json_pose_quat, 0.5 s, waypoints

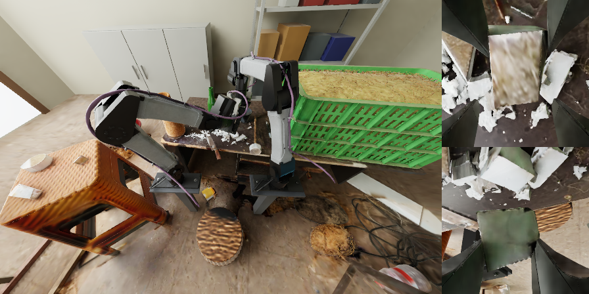R 310 -51 132, -9 0 -100, -42 -90 4, 40. L 264 -23 110, 75 -39 -54, -48 -88 -3, 59. Camera -248 -1 547, 65 5 -76, 4 -100 -3
{"right": {"position": [0.310, -0.051, 0.132], "rotation": [0.012, 0.975, -0.218, -0.045], "gripper": 0.040}, "left": {"position": [0.264, -0.023, 0.110], "rotation": [0.107, 0.847, -0.224, 0.470], "gripper": 0.059}}

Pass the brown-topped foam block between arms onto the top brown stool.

{"right": {"position": [0.310, -0.051, 0.131], "rotation": [0.012, 0.975, -0.216, -0.045], "gripper": 0.037}, "left": {"position": [0.277, -0.032, 0.118], "rotation": [0.110, 0.844, -0.215, 0.480], "gripper": 0.060}}
